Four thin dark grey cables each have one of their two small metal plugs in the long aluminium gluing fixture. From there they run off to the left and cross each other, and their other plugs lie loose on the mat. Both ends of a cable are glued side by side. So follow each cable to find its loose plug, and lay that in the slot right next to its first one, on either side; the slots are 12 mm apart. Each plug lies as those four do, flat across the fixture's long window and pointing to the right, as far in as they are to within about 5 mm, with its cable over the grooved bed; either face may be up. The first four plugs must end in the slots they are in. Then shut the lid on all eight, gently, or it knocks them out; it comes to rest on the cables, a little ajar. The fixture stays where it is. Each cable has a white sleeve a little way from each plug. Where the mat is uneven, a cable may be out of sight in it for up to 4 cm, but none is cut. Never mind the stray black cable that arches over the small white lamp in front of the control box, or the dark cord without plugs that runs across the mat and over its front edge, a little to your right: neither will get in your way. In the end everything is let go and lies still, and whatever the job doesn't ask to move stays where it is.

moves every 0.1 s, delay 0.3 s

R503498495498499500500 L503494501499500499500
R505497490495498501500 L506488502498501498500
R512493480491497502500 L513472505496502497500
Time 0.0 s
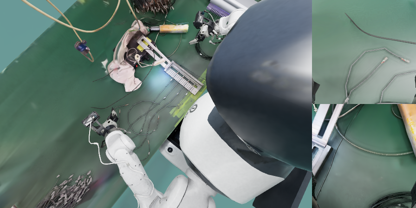C580 R546686397421559518523501597121e632666318 L427681270442560556570501571120e498663170

R517491470487495502500e533474498 L519461506494501495500
R521490466485494502500e538467497 L521451509495502495500
R522492465485494501500 L521449509495503496500e445473515
R520493469487495500500 L521448509495503496500e418425494
R516493474489496501500e524471497 L520449508493503496500
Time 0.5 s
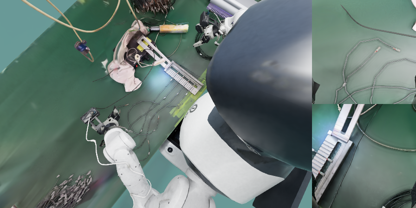C580 R551681385417556501515520597121e639659317 L435669272449570551571501570120e486656173

R511496483492497501500e519474499 L514449503491502499500
R509500488495498499500 L515449505492502498500e460404511
R504500495 L513453504494501498500e476417512
R501500499 L510455504495500498500e486430512
Re504492503 L504468503497500500500
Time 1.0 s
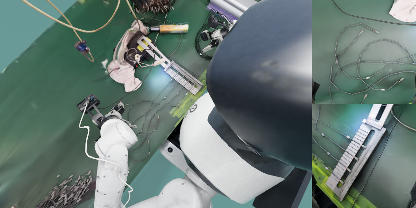C580 R559678374417554486508537592121e650648316 L448647276462581544575499566120e459624175

Re505491503 L502480503498500501500
L503493501e499486503
L499496501
L498499500
hold
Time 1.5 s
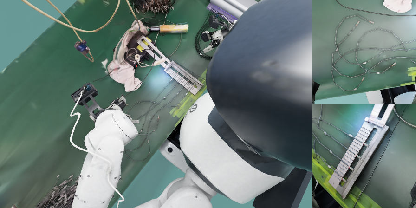C580 R559678374417554485508538592121e651645316 L452634277465585540576501565120e453601179

hold
hold
hold
hold
hold
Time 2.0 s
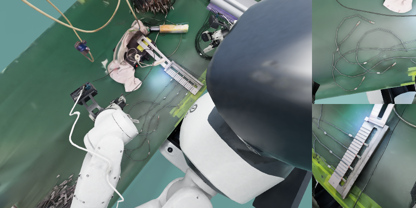C580 R559678374417554486508538592121e651645316 L452633277465585539576501566120e453601179

L499508500500502500500
L498517500499504500500
L496537500497508498486
L493551501496511498486e504513489
L492562498495512497480e505514489
L490563497494512498487
L490564498494512497482
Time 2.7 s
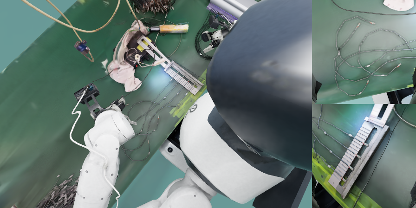C580 R559678374417554486508538592121e651645316 L449648278471586542584502554105e454606176

L491564499495513497487
L491564499495513497481
L492565498494512497487
L491564499495512498482
L491563499495513498488e500526514
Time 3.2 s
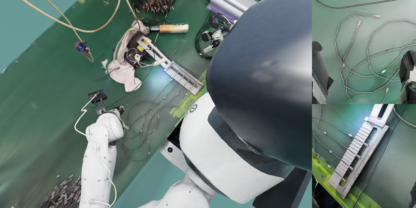C580 R559678374417554486508538592121e651645316 L444676278482590541594503534080e456614175

L491563498494513498482e501527517
L492563499495512497487
L493555499496510498485
L493547498496509498491
L496532499497506499492
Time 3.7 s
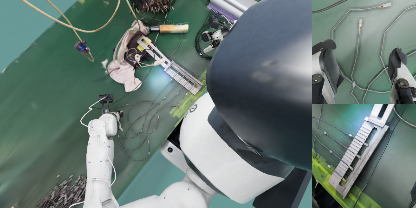C580 R559678374417554486508538592121e651645316 L438707279494593537599502510052e455624182

L497520499498503500500
L500509500
L500504500
hold
L502501501
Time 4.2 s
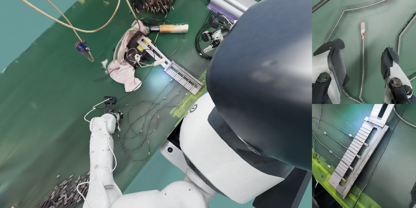C580 R559678374417554486508538592121e651645316 L436722278499594533600501501041e455629189

L502501500
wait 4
L501502499
L500505498
L499506497
L499506496500499500492
L499506496500499500492
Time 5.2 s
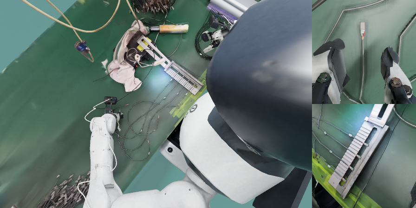C580 R559678374417554486508538592121e651645316 L436723278499594533600501500041e455630189

L498506495500499500495
L498506495500499500494
L498506495499499500495
L498506495
L498506496500500500495
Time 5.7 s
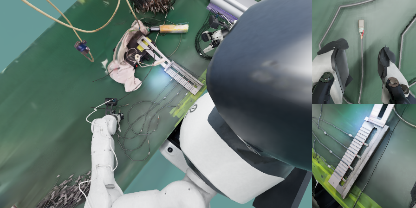C580 R559678374417554486508538592121e651645316 L436725276499594534600501501031e456630189

L499506496500500500495
L499506496
L498506497
L498507497
L499506498
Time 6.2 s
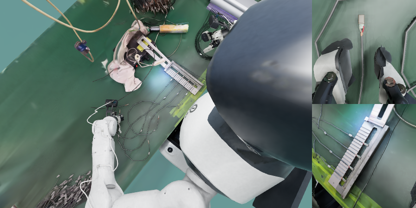C580 R559678374417554486508538592121e651645316 L436728275499594533600501501024e456631188

L500506499
L499506500
L499506499
L499505499
L500505499
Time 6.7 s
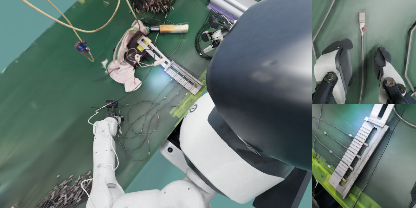C580 R559678374417554486508537592121e651645316 L436731274499594533600501501024e456632189

L500505500
L499505499
L500500500
L500500500
hold
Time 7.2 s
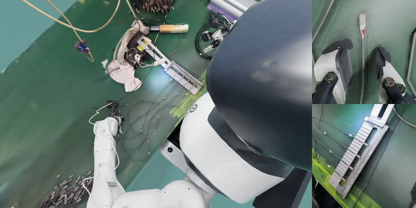C580 R559678374417554486508537592121e651645316 L435733275499594534600501501023e457633190

hold
L499502499
L499503499
L499503499500500500477
L500503499500500500477
L502502498500500500489
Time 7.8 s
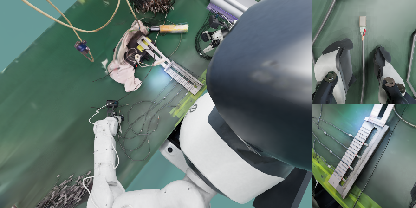C580 R559678374417554486508537592121e651645316 L435733275499594533600501501023e457633190

L502502499
L501502499
L501502499
L501502499
L501502499
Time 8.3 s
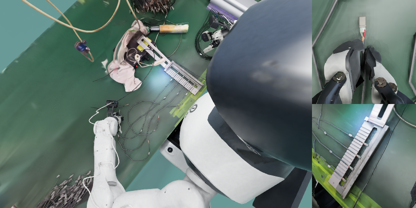C580 R559678374417554486508537592121e651645316 L435733275498594534600501501002e457633190

L501502499
L501502499
L501502499
L501502499
L501502499
L501502499
L501496499
L501490499499499499499
L499482500
L496475502
L497479502
L497485502
L498492501
L497496501
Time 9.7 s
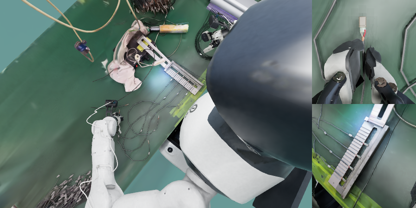C580 R559678374417554486508537592121e651645316 L436725274500595533600500501002e456631188

L498498501
L498498501
L498498501
L498498501
L498498501
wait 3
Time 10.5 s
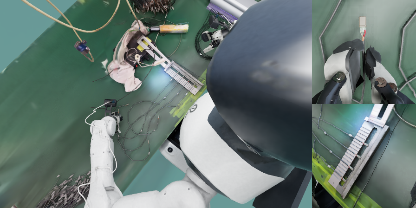C580 R559678374417554486508537592121e651645316 L436724275499594533600500502002e456630187

hold
L507499502500502500499
L515499505500503500499
L531497511500507500499
L544495516500510500499
L553494521500512499499
L554493521500512499499
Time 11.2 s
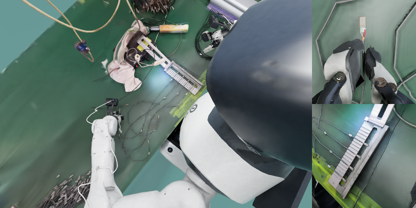C580 R559678374417554486508537592121e651645316 L441723277500595533600501497002e456630188

L554493521500512500499
L554494521500512500499e504514517
L555495521501512500499e505517520
L556496521501511499499
L556498520500512499499
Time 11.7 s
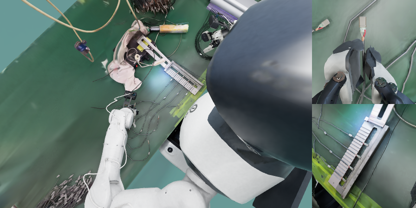C580 R559678374417554486508537592121e651645316 L466720287506595531597501477002e456633195

L556500520500512499499
L555501520500512500499
L555502520500512500499
L555504520500512499499e518519533
L553506519500512499499e521519533
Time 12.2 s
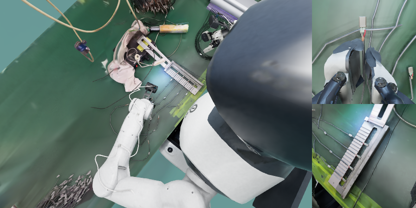C580 R559678374417554486508537592121e651645316 L493718299513594530591501458002e459640209

L554506520500511499499
L554505520500512500499
L549506523499510500499
L544506526499507500499
L538506529500503500499
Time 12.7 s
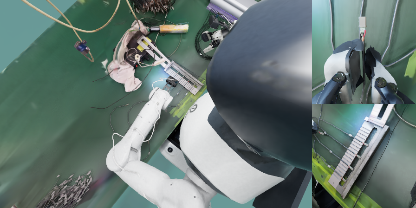C580 R559678374417554486508537592121e651645316 L523720311520594527579501439002e470647229

L534507529e534509529
L531507531e536507528
L531506531
L523508525
L516511517
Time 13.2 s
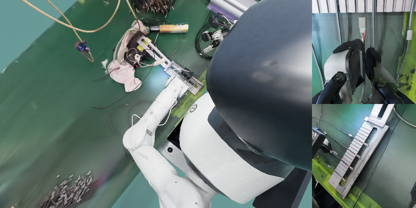C580 R559678374417554486508537592121e651645316 L539723325521594526577501436002e483649244

L508510509
L506507504
L503504502
L502502500
hold
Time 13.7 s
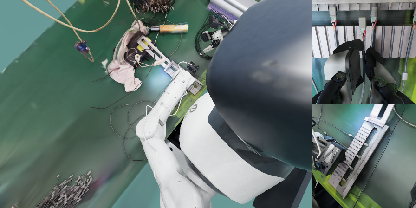C580 R559678374417554486508537592121e651645316 L546726333521594526577501436002e494650252

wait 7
L503503502
L506507504
L505506502
L502505500
L500503500500500500514
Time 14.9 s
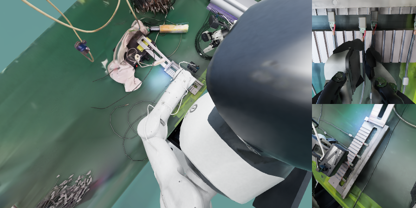C580 R559678374417554486508537592121e651645316 L547728334521594526577501436002e495650253

L500501500500500500508
hold
hold
hold
hold
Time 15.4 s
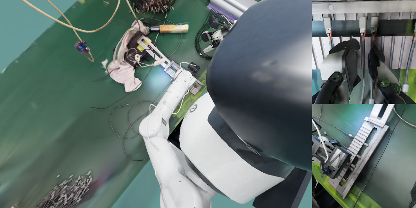C580 R559678374417554486508537592121e651645316 L547729334521594526577501436008e496650253

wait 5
L500493500
L501487499
L496473494500498500500
L490463488500497500500
L478471472501493500500
L467484455501488500500
